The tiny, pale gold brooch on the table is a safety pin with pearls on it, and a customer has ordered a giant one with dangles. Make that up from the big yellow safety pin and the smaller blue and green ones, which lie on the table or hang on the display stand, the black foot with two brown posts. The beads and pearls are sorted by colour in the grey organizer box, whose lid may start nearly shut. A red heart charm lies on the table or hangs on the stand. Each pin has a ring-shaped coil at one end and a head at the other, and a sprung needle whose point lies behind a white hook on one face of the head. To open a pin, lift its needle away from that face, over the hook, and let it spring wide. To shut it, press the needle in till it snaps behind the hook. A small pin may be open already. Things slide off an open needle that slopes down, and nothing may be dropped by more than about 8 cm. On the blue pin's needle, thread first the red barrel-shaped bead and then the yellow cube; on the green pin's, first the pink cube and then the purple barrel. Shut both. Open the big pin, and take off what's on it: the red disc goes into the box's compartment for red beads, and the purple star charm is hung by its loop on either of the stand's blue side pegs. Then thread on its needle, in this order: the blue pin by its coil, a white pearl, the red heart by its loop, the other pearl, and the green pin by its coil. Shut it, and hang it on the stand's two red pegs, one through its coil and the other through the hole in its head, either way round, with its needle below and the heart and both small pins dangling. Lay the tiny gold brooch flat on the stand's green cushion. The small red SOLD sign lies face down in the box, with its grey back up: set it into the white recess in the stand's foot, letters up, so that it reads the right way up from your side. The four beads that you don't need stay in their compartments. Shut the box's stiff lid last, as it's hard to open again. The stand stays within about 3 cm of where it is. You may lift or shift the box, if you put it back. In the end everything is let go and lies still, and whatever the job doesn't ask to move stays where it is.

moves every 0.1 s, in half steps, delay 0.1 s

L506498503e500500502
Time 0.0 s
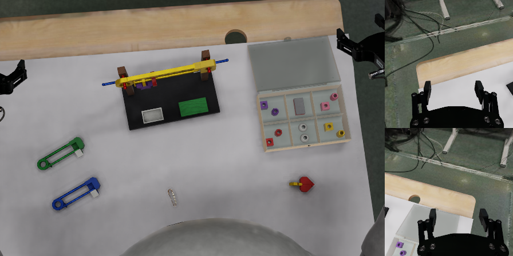C580 R575733340468554578593500537070e575732221 L412738324515559580598502480070e427731204

L519494510502506500500e499500506
L542486520504512500500e497500514
L562478528506518503500e496500522
L583470536510524503500e495500528
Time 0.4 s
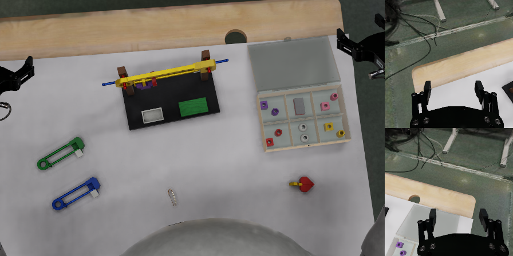C580 R575733340468554578593500537070e575732221 L418737327519558580597503475070e427731206

L603462540512530503500e494498536
L619458538512534505500e492496541
L633452533513538507500e491494545
L648450527515542510500e491492549
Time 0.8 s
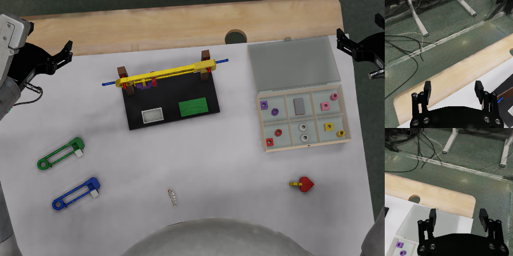C580 R575733340468554578593500537070e575732221 L440730334535552578589508455070e426730213

L659450516517546512500e491490553
L667452503517550514500e490486557
L668456487517552516500e490482561
L668462472516552518500e488480561
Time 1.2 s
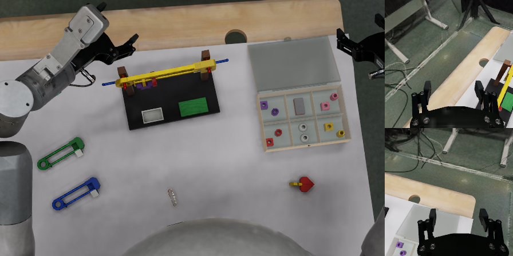C580 R575733340468554578593500537070e575732221 L472720336555548568568521430070e424728223

L665474456516554520500e488476563
L657486439516556522500e488472563
L644502426516556526500e486468561
L629518414515556528500e486464561
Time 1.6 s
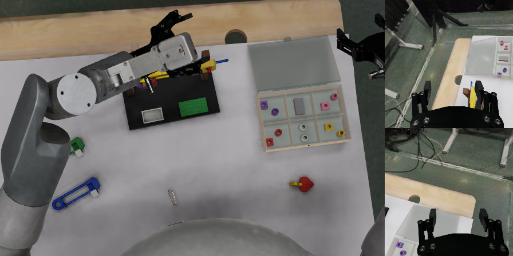C580 R575733340468554578593500537070e575732221 L506716325572550548532537413070e422723235

L610534406515554532500e486460559
L588548400513554533500e486458557
L564562398513552535500e487456553
L540574401511550535500e485454549
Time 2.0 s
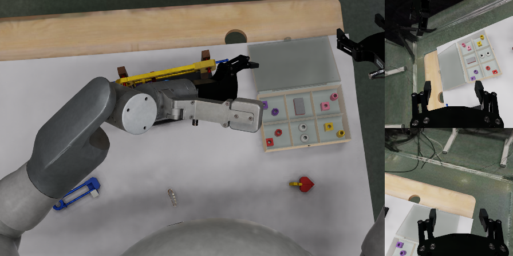C580 R575733340468554578593500537070e575732221 L527724305574563525488548413070e420715247

L518584403510548537500e485450547
L493592411508544539500e485448545
L472594421506542541500e488448541
L455592431506538539500e488450537
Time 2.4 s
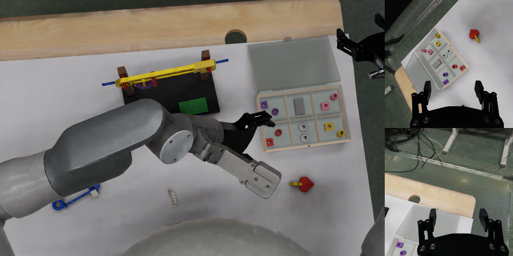C580 R575733340468554578593500537070e575732221 L530742285560580505448544427070e417706256

L437590442504534539500e487450531
L425586448502532538500e487450527
L418576460502528536500e489452525
L411568469503524534500e490456521
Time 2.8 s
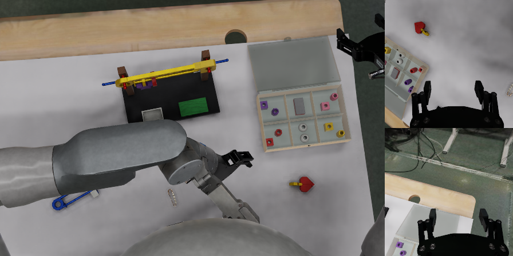C580 R575733340468554578593500537070e575732221 L518760272537593495422528443070e415697262

L410560475501522532500e490458517
L416550480499518528500e492462515
L421540486499514526500e493468511
L429532489500512522500e493472507
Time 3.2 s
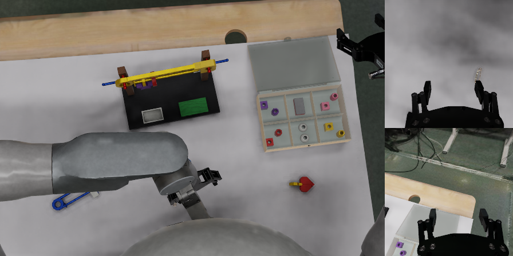C580 R575733340468554578593500537070e575732221 L501771267516598491411510456070e413689265

L442524494500510516500e493478505
L456516498501506512500e496482504
L474508499499502508500e498490504
L488504501e500496502
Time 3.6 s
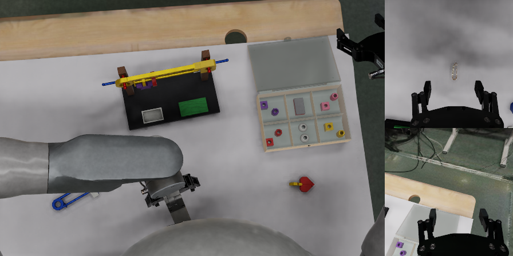C580 R575733340468554578593500537070e575732221 L490776265505599490408500461070e412685266

L496502500
hold
hold
hold
L503516492500496500460
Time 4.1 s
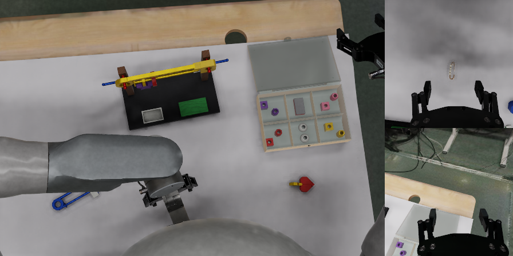C580 R575733340468554578593500537070e575732221 L490776265504599490408499461070e412685267

L505530488500492500460
L506532484500492500462e515500510
L503526490500496500481e517490514
L498520500502500502492
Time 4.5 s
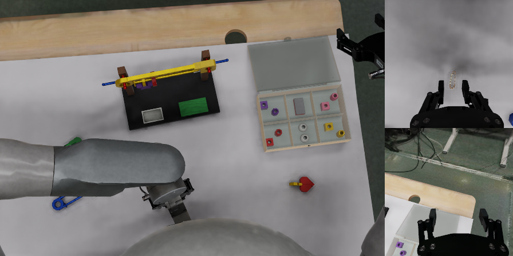C580 R575733340468554578593500537070e575732221 L491781263505599490410500457026e414686267

L498520502
L500518498
L500516498e511492509
L502510498e511488511
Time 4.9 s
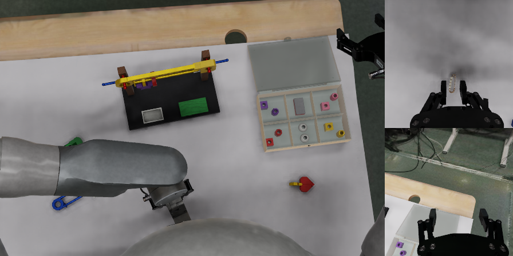C580 R575733340468554578593500537070e575732221 L491785263504599490410499456021e415686268

L498506504
L500506502
L500508502
L500510500
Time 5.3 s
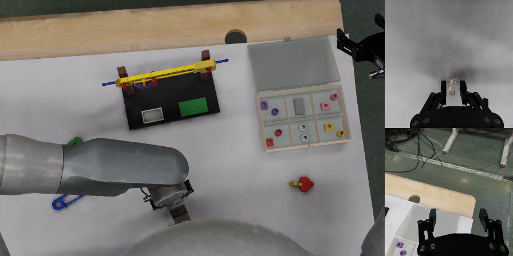C580 R575733340468554578593500537070e575732221 L491786263504599491410499457021e417685269

L500508498
L500504498e504494504
Le504492504
hold
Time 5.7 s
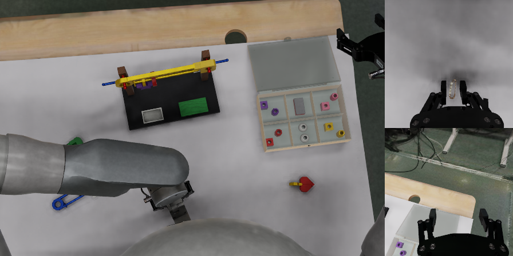C580 R575733340468554578593500537070e575732221 L491787263504599490410499457021e417685269

hold
hold
L500502500
L500504500
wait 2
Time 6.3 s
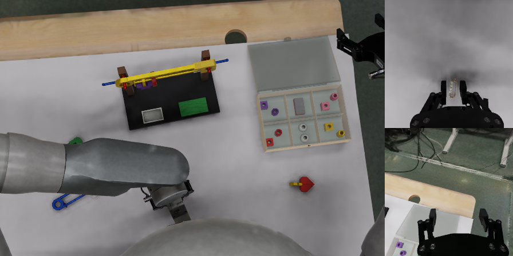C580 R575733340468554578593500537070e575732221 L490787263504599491410499457021e418684270

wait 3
L500504500
L500506500
hold
hold
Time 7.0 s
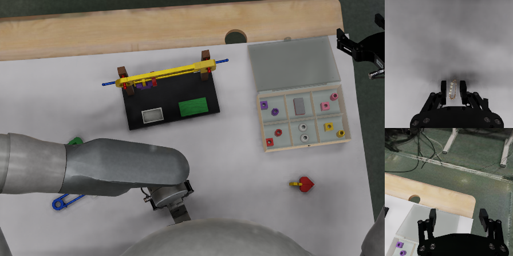C580 R575733340468554578593500537070e575732221 L491788263504599491410499457021e418685270

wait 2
L500504500
L500506500
L500506500
L500506500
L500504500
L500504500
L500506500
L500506500
L498504500
L498504500
L498506500
L498506500
L498504500
L498504500
L500506500
L500504500
L498502500
L498504500500500500480
L500506498500500500480
L498504498500500500489
L500502498500500500492
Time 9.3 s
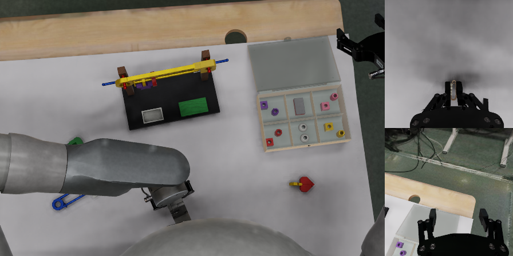C580 R575733340468554578593500537070e575732221 L491788263504599491410499457009e418685270

L500502498498500500492
L498502500498500500492
hold
hold
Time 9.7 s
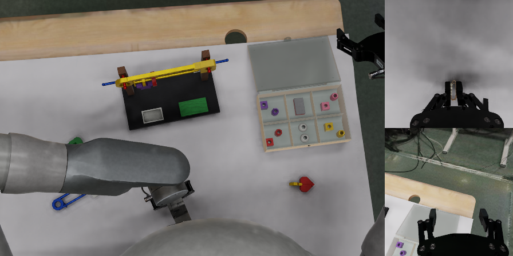C580 R575733340468554578593500537070e575732221 L491788263504599490410499457009e418685270

hold
L496464500500496498492
L492428499500494496492
L481422508500484484492
L469436511498476476492
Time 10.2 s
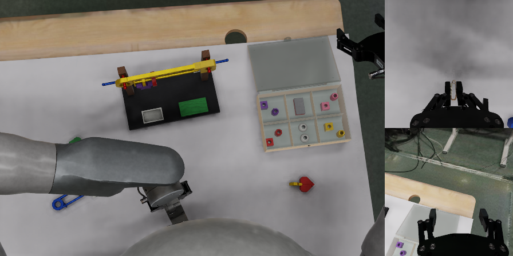C580 R575733340468554578593500537070e575732221 L490780262507599489411502454009e412681267

L457450510497472474492
L459456508497472474492
L457458508497470474492
L457458508497470474492
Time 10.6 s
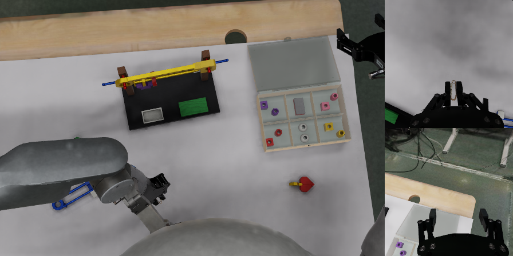C580 R575733340468554578593500537070e575732221 L483770263528595490423516439009e394676252

L457458508497470474492
L457460510497472474492
L457460510497472474492
L457460510497470474492
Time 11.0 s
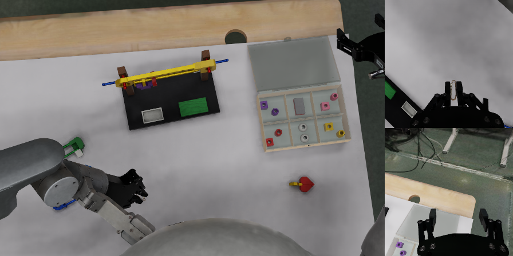C580 R575733340468554578593500537070e575732221 L475762264548588494441527424009e381671231

L457460508497470474492
L457460508496472476492
L457462510496470476492
L459462512496470476492
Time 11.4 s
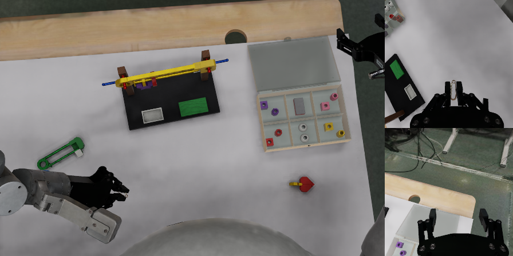C580 R575733340468554578593500537070e575732221 L468754265565576503463534414009e377666212

L459466512496470478492
L462468514494470477492
L468472517492468479492
L472476521494466481492
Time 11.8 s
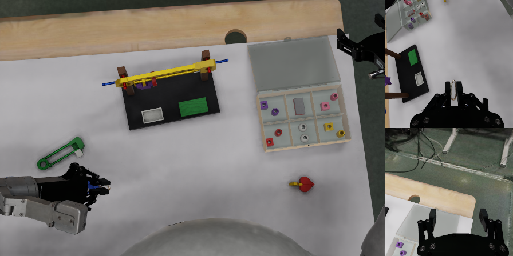C580 R575733340468554578593500537070e575732221 L461747268575564515488535407009e377663199

L487486531491466487492
L496494538487466493492
L522508544488474503492
L539520548487480511492
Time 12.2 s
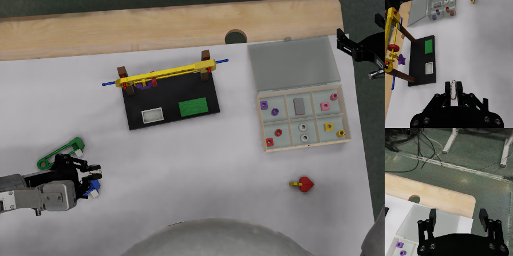C580 R575733340468554578593500537070e575732221 L458745275574561529514528405009e378663197

L544516539489488509492
L545518535493494513492
L548526539492496519492
L558528540490500519492
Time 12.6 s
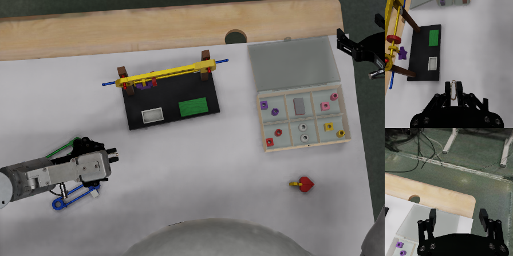C580 R575733340468554578593500537070e575732221 L465751283563571531522522405009e377666210

L540514526495502510492
L538516526497502512492
L541528534492500519492
L559530538490502521492
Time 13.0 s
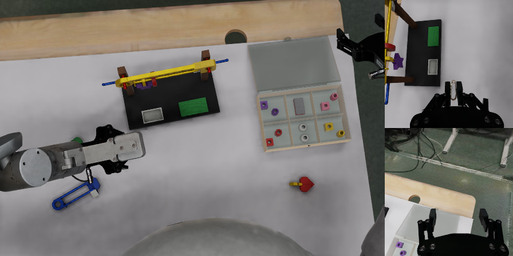C580 R575733340468554578593500537070e575732221 L473757289554580527521518404009e380669227

L538516526495502512492
L540516524497504512492
L541530530492500519492
L561532536490502521492
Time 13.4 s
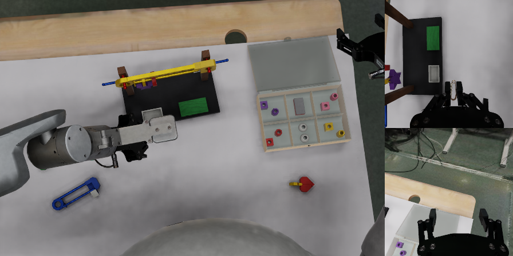C580 R575733340468554578593500537070e575732221 L480762294544587522519515403009e387673244

L540518522495502512492
L540518524495502512492
L541532530490500519492
L555530534490502517492
